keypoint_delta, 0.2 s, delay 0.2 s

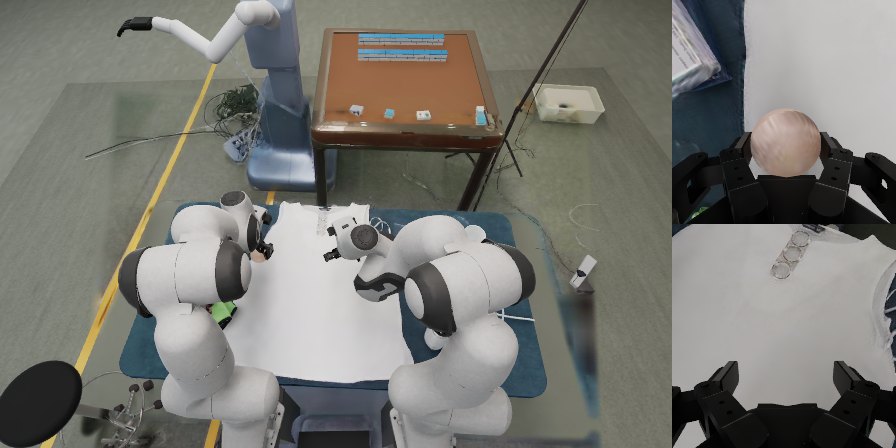R -5 1078 599, -18 91 38, 90 0 43, 85. L -305 1120 618, 2 100 0, 94 -2 -35, 59. Camera 1212, -2 83 55, 100 2 0

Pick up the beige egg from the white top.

R500500500504500502496501499 L566497504457502514532499486
